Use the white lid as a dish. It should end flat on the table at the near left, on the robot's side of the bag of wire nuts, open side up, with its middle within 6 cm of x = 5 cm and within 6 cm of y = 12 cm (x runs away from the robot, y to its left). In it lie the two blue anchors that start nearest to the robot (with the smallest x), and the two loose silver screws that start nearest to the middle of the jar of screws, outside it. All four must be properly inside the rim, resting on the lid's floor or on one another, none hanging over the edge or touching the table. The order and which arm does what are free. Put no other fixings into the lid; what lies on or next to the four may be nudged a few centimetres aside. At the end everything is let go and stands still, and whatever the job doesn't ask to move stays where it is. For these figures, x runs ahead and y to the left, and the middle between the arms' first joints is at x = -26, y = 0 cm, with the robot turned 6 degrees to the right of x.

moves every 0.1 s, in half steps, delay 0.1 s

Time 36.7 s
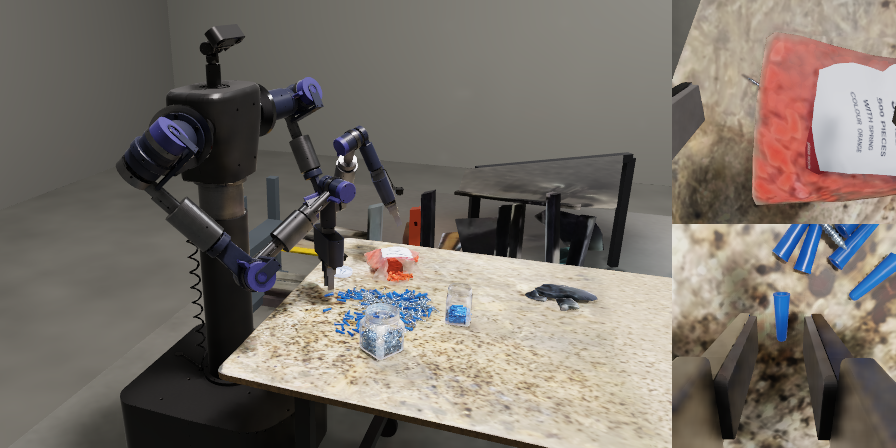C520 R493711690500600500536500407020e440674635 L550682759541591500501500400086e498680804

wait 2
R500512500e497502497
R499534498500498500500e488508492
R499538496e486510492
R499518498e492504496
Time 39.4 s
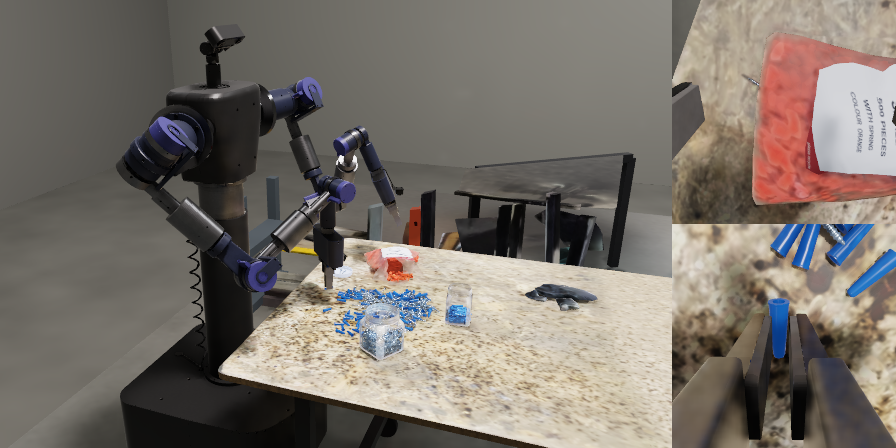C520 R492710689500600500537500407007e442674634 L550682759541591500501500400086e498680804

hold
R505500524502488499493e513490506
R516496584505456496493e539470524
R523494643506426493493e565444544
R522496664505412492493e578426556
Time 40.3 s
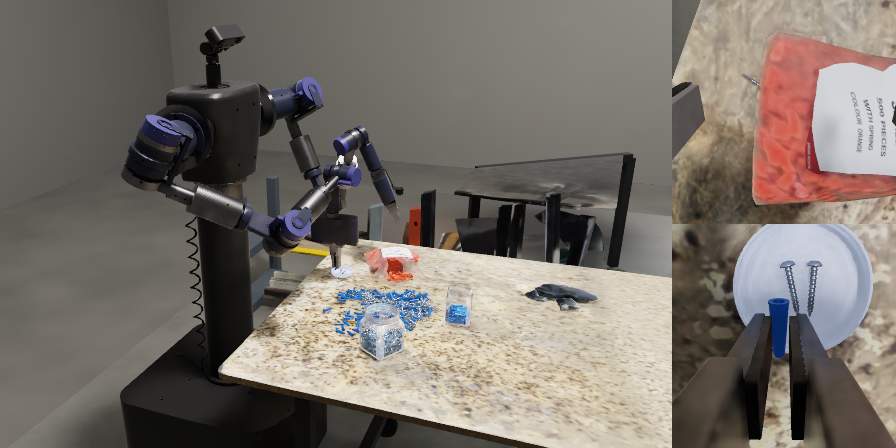C520 R499710729506600506592497461007e460655647 L550682759541591500501500400086e498680804

R501500504
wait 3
R501504502e498502501
R500514504e496504501
R498516505e496504501
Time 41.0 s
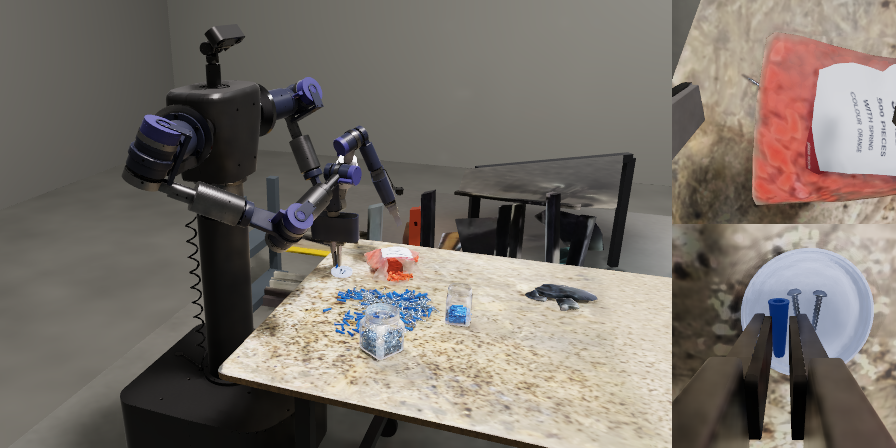C520 R499711731506600506594496465007e461653649 L550682759541591500501500400086e498680804

R497508503e498504501
R501502502
R500500500
hold
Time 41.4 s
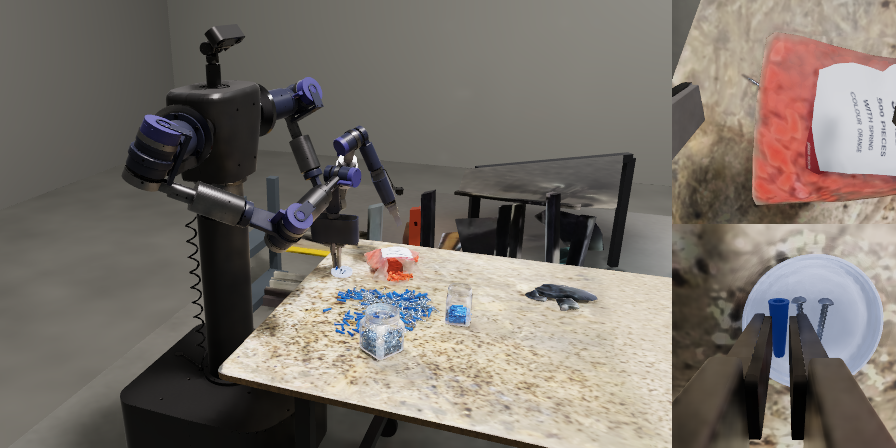C520 R499713732506600506594496465007e461653649 L550682759541591500501500400086e498680804

hold
R500500500500500500514
R500500500500500500513
R500500500500500500505
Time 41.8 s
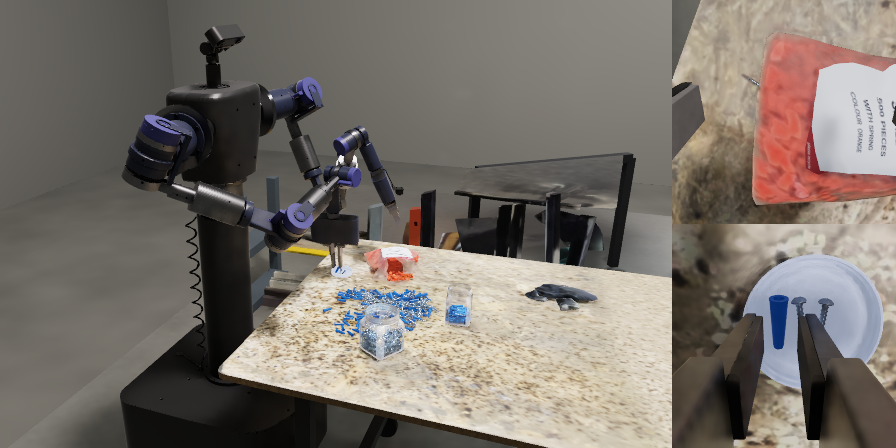C520 R499713732506600506594496465018e461653649 L550682759541591500501500400086e498680804

hold
hold
hold
R500488500
R500476500
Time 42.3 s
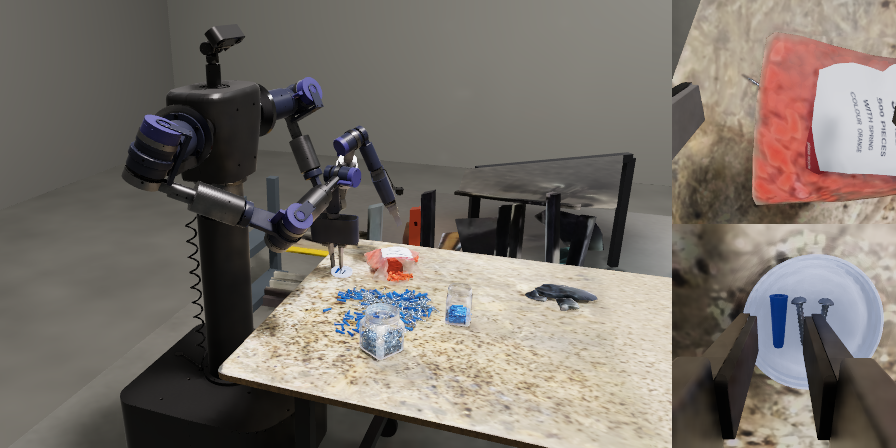C520 R499712732506600506594496465020e461653650 L550682759541591500501500400086e498680804

R500480500
R501492502e488510509
Re486512507
hold
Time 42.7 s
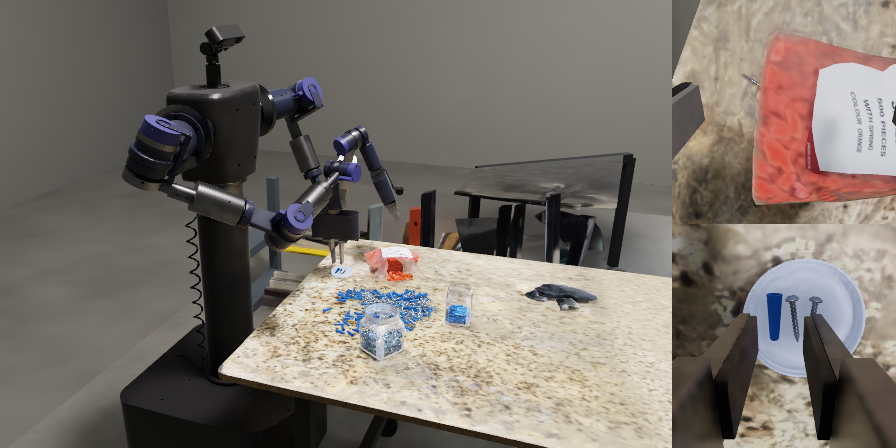C520 R499709732507600506594496465020e461653650 L550682759541591500501500400086e498680804

hold
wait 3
R502500482501506502500e501508485
R503498439502518506500e500522449
R502498384503530508500e497536405
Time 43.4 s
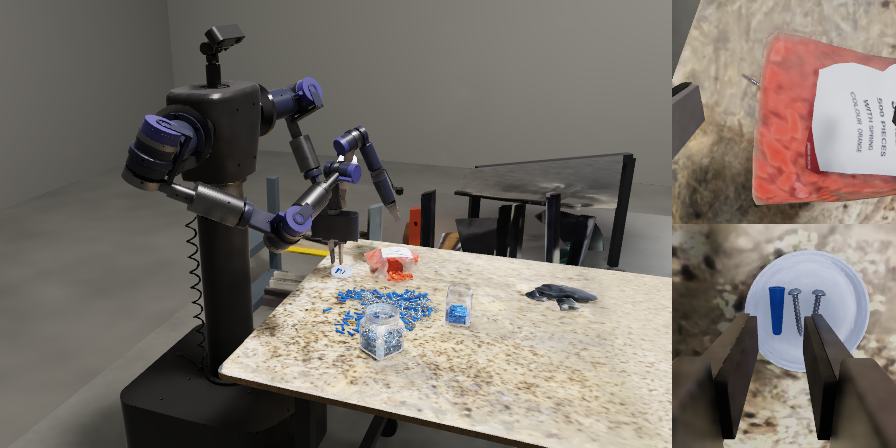C520 R499709729505600506592497462020e460655647 L550682759541591500501500400086e498680804

R497498337502540510500e487546373
R489496304497548510500e475546351
R477496293494548507500e463540347
R467494306492542503500e455532359
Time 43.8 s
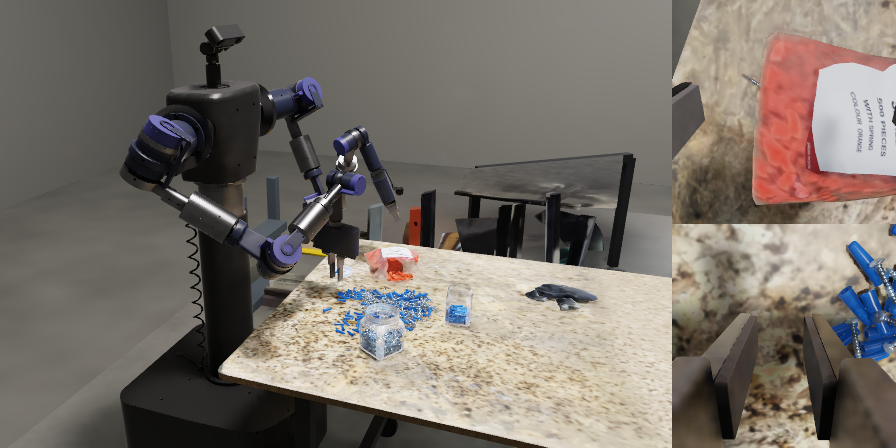C520 R498707694501600505576502435020e457663622 L550682759541591500501500400086e498680804

R465494340492534501500e456520386
R475498403494520502500e471510432
R489500459496508501500e488502474
R499500492
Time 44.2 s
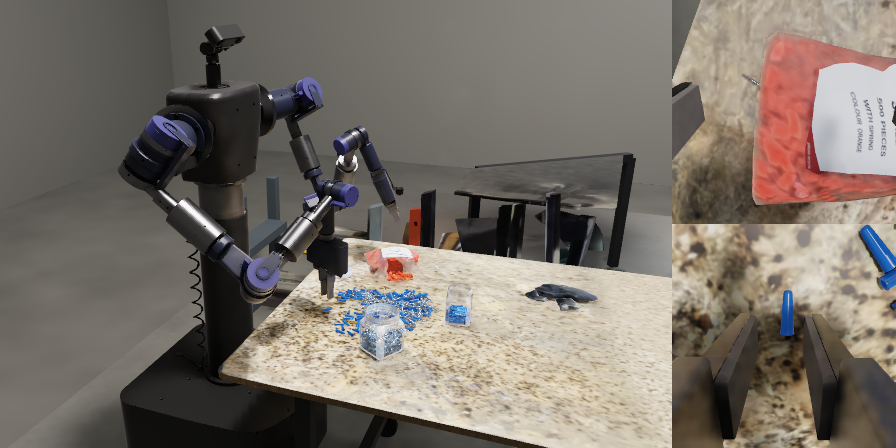C520 R491706666500600500561500421020e449667602 L550682759541591500501500400086e498680804

hold
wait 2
R499520498e489506493
R499558492e474516486
R498566490e471518485
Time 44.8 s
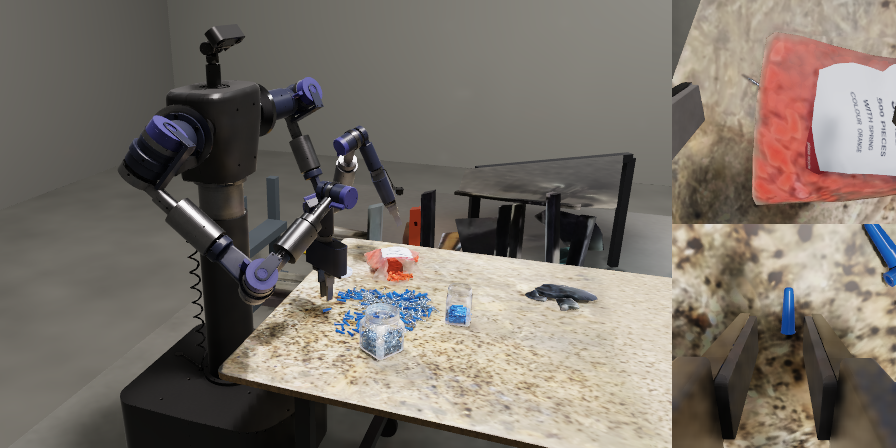C520 R491709666500600500561500420020e448668601 L550682759541591500501500400086e498680804

R498534494e486508492
R497508499
hold
hold
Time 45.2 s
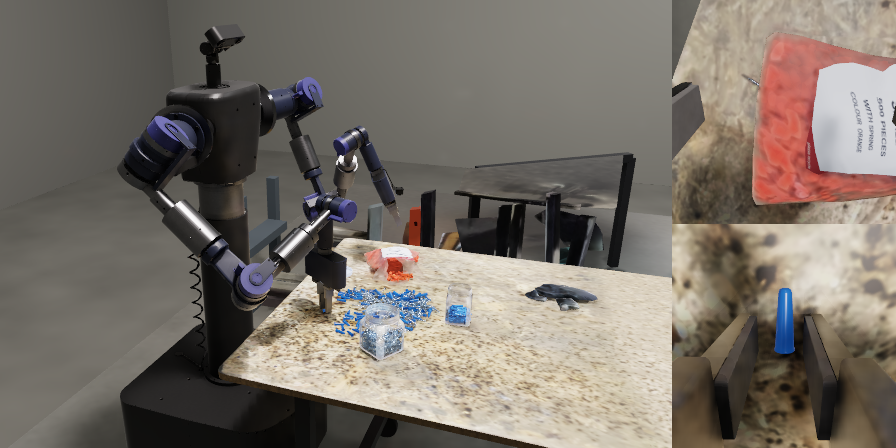C520 R490716665500600500561500420020e445670599 L550682759541591500501500400086e498680804

hold
R502500499498500501479
R502500499498500501479
R500498500500500500492
R500500500500500500492
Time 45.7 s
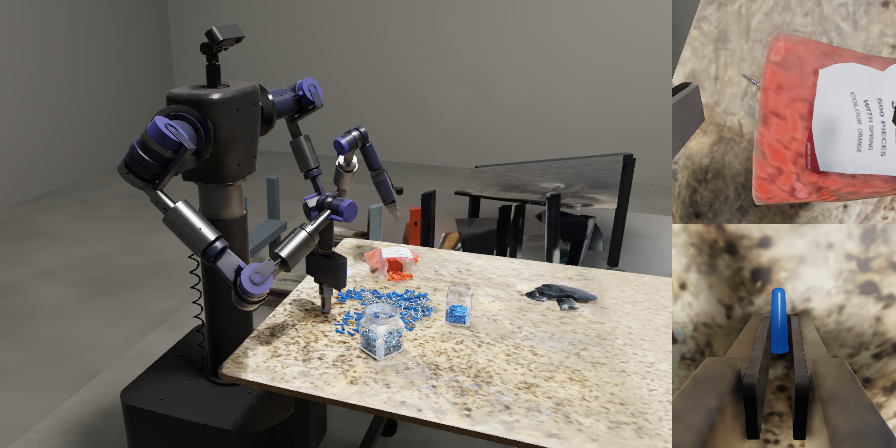C520 R491716665500600500560500420008e445670599 L550682759541591500501500400086e498680804

R500500500500500500492
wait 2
R500488500
R500476500
R500472500
R500472500
R500484500
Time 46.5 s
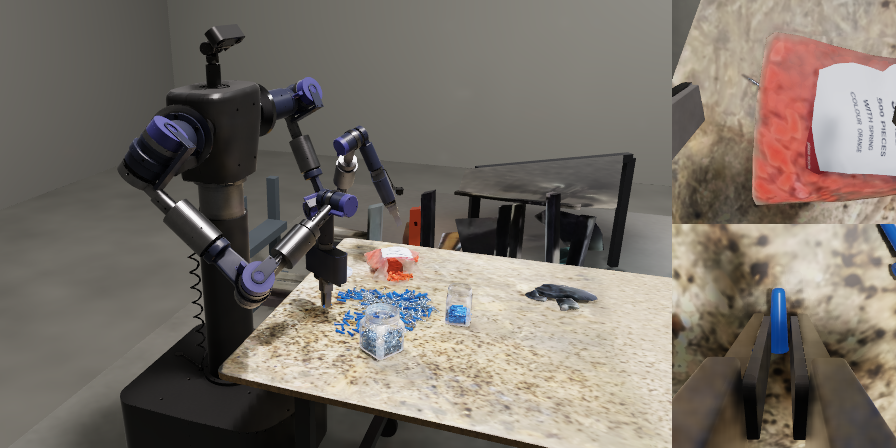C520 R491712664500600499560499420008e446669599 L550682759541591500501500400086e498680804

R501496502
hold
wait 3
R507498514502496499492e506498511
R526496554504486499492e523492539
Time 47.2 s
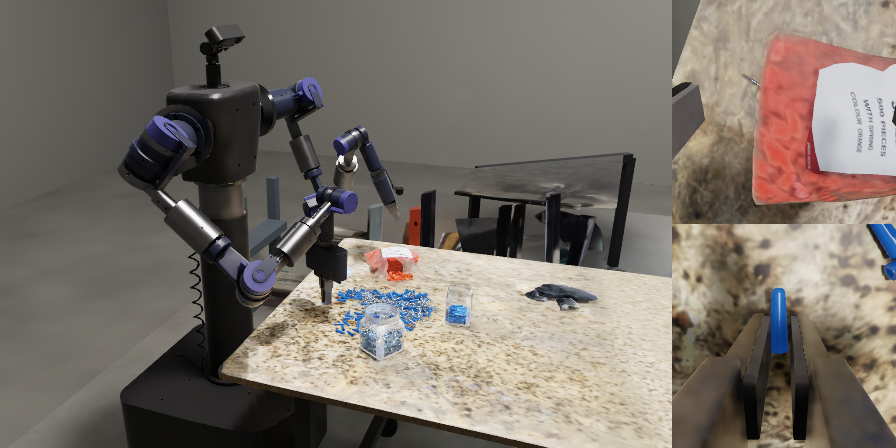C520 R491710665500600499561500421008e448668601 L550682759541591500501500400086e498680804

R544492603506476498492e543480576
R553486645508468497492e552470607
R553482668507460495492e553458627
R544476678505456492492e546450637
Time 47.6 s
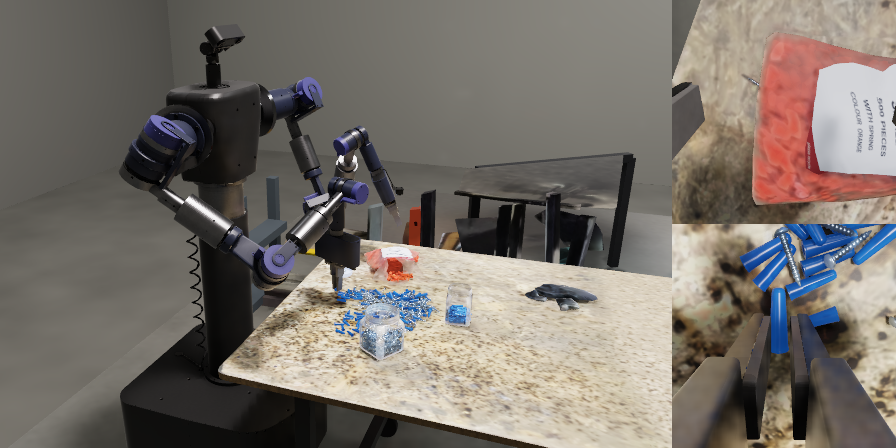C520 R500709689501600504576502435008e456663618 L550682759541591500501500400086e498680804

R532476669503458490492e534446632
R522478645499462492492e524446617
R508482610497470492492e512456591
R503488565498482494492e505474554
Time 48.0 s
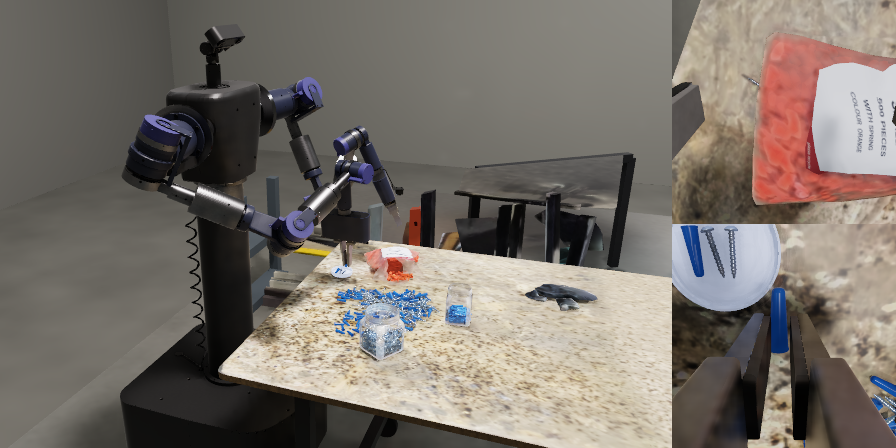C520 R507704722505600506592498460008e463653643 L550682759541591500501500400086e498680804

R499496526499494498492e501490521
R500500506
hold
hold
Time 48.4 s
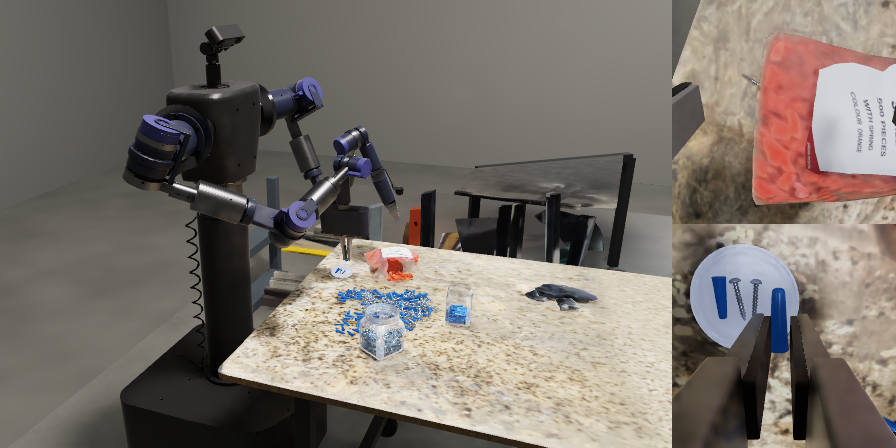C520 R507704727506600506593496465008e464650649 L550682759541591500501500400086e498680804

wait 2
R495520504e494510500
R485556512501498502492e480524503
R483564511e478526504
R489532506e487514500
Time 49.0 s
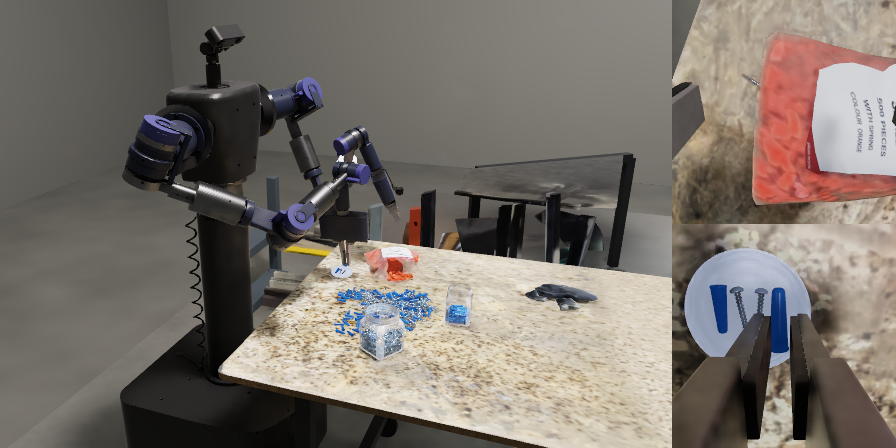C520 R506710729506600506594496465008e462652649 L550682759541591500501500400086e498680804

R496506501
hold
hold
hold
R500500500501500502514
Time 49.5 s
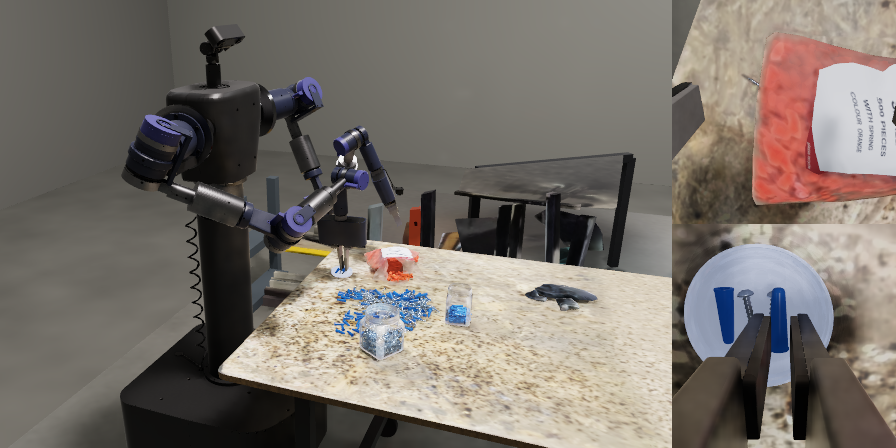C520 R505713729506600506594497465008e461654649 L550682759541591500501500400086e498680804

R500500500501500502506
hold
hold
hold
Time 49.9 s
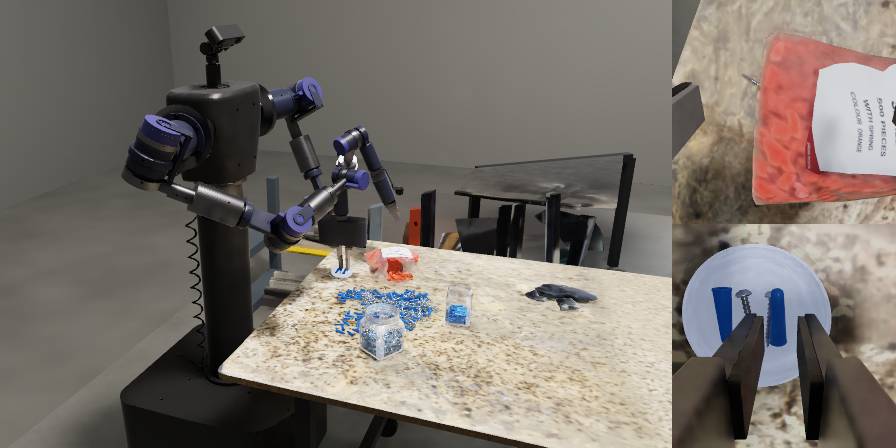C520 R505713729505600506594497465014e461654649 L550682759541591500501500400086e498680804

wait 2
R500488500
R500476500
R500474500
R500480500
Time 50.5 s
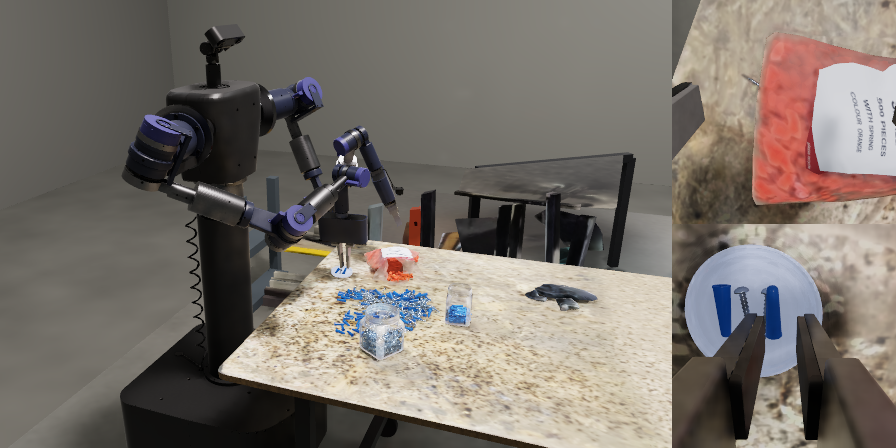C520 R506710729505600506594497465014e461653650 L550682759541591500501500400086e498680804

R500492500
Re493506505
Re491508505
hold
